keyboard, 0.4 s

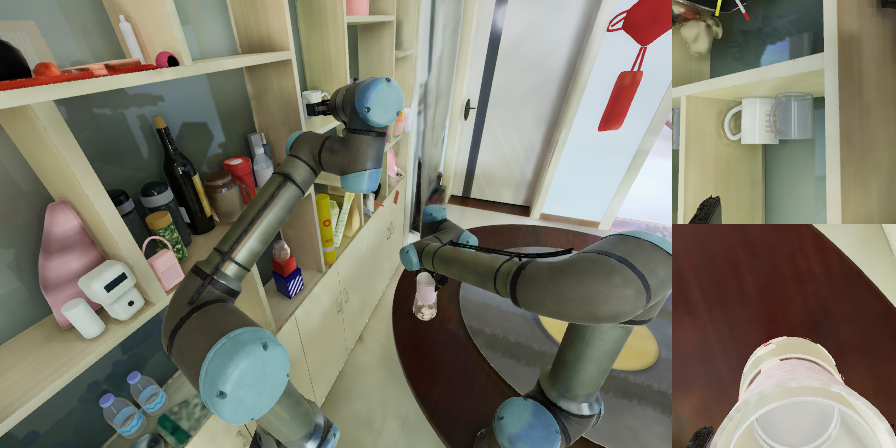R 277 805 780, 1 100 0, -59 1 81, 83. L -26 148 786, -30 17 94, -95 0 -31, 87. Camera 977, -5 55 84, 100 9 0

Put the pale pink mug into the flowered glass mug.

R> f4 x41
